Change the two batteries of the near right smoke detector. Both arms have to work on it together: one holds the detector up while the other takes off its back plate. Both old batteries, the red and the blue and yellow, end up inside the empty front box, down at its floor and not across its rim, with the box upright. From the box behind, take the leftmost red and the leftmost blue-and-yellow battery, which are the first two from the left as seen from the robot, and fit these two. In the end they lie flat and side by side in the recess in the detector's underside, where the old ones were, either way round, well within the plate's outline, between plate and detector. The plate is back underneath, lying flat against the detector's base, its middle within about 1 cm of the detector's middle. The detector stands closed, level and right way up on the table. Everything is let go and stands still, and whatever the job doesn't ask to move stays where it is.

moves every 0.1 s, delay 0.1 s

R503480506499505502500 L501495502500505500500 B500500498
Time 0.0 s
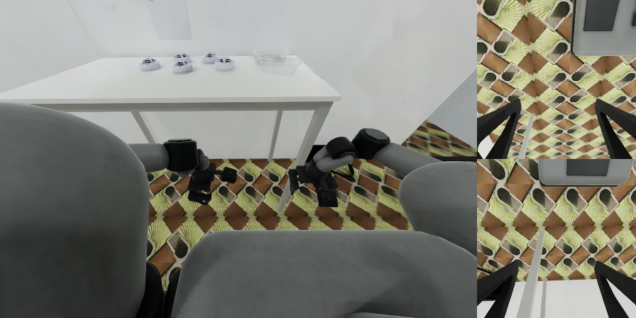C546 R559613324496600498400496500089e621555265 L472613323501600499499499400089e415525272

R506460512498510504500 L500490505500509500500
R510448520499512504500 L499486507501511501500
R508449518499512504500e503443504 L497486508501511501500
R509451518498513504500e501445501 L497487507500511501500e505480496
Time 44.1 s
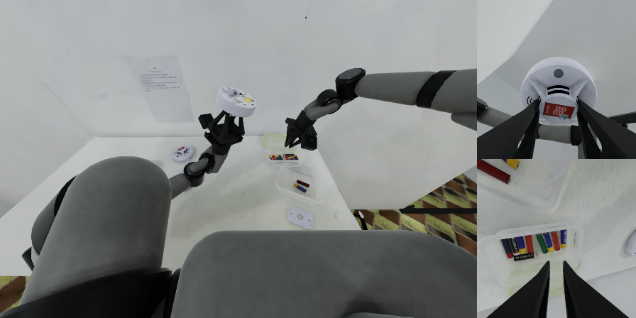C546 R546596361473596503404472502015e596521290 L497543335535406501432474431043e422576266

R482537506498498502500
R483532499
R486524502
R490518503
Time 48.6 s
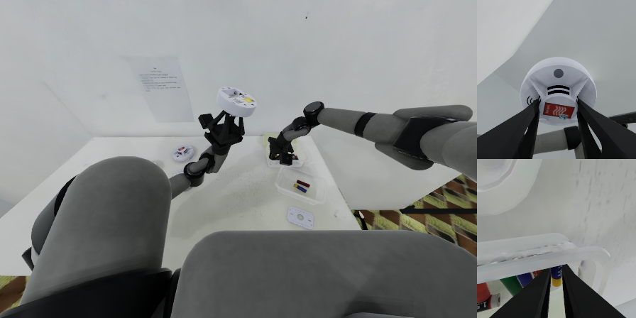C546 R535622365470596500404470500012e587541300 L497543335535406501432474431043e422576266

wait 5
R505485500
R509472500
R512464500
R514462501
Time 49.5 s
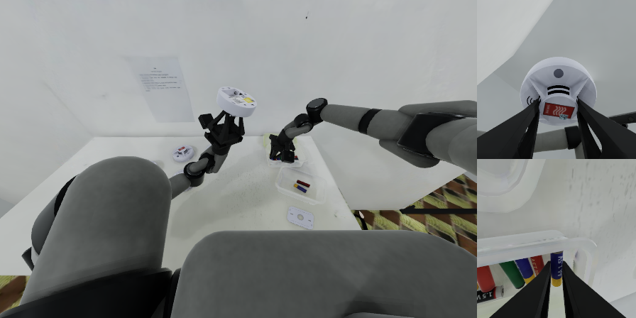C546 R537616365469595499405469501012e588538300 L497543335535406501432474431043e422576266

R511460497500501499490
R510456495499503500490
R508444492497505500490
R507436490496508500490
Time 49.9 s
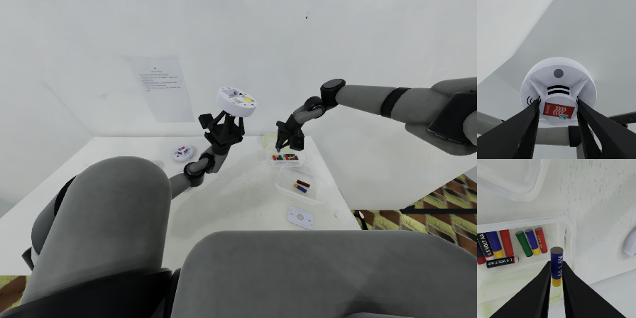C546 R540600363468595499405468505012e591527296 L497543335535406501432474431043e422576266

R505433490496509500490e508462481
R505433491496509500490e508466480
R505435490496510501490
R506436490496510500490
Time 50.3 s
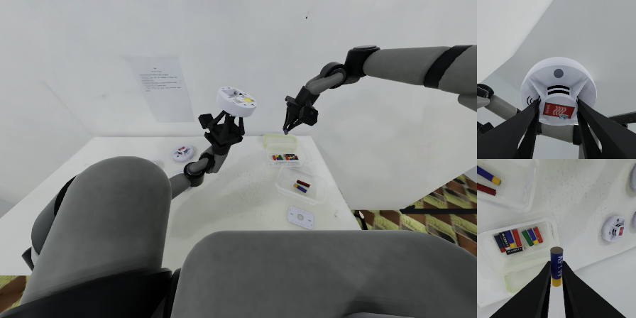C546 R541574359466594495407467518012e593513289 L497543335535406501432474431043e422576266

R504435489495510500490
R502435488495510500490
R493439486494510500490
R485442484494511501490
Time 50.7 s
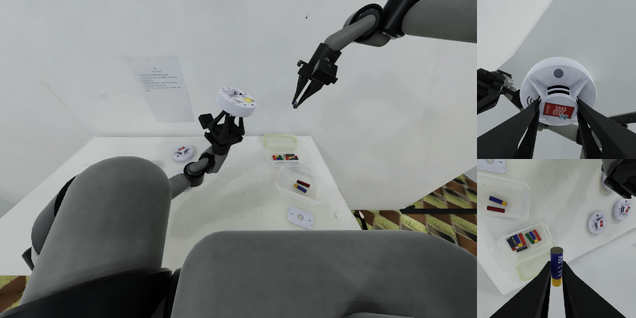C546 R542548354464593493411468533012e592501281 L497543335535406501432474431043e422576266

R471454481494510501490
R462464480494510500490
R455475480494509500490
R449482480494507500490
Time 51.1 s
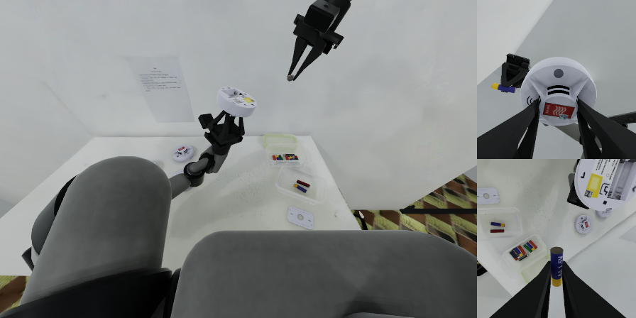C546 R530530348461592492418470549012e590493275 L497543335535406501432474431043e422576266

R445486481495507501490
R445488482495507501490
R452494484495507501490
R458500486496506501490
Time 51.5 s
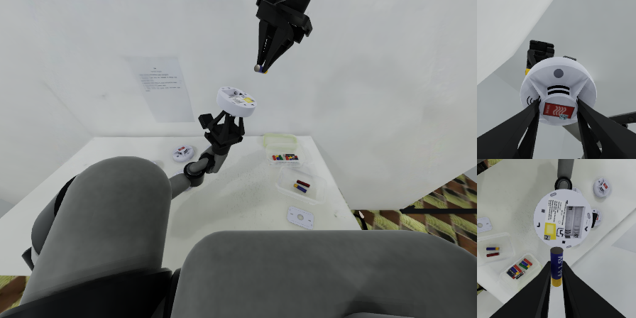C546 R507524341458590490425472560012e583487274 L497543335535406501432474431043e422576266

R474511491497503500490e495499505
R487517496e500503506
R494513499
R499511501
